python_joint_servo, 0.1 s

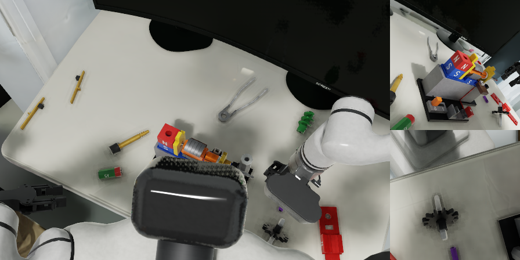R joints 49 69 -133 -119 -104 -79 -252, 240 -167 139, 2 10 -99, 54 84 10, 52. L joints 21 -68 105 64 36 92 -95, 147 278 189, 32 -87 -37, -57 -49 66, 47. Camera -44 -20 981, 42 5 -91, 13 -99 0
right.servo_j([0.855, 1.203, -2.324, -2.078, -1.808, -1.379, -4.397])
right.gripper.move(0.052)
left.servo_j([0.371, -1.182, 1.833, 1.110, 0.629, 1.609, -1.665])
left.gripper.move(0.047)

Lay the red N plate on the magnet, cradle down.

right.servo_j([0.681, 1.082, -2.391, -2.120, -1.873, -1.274, -4.802])
right.gripper.move(0.053)
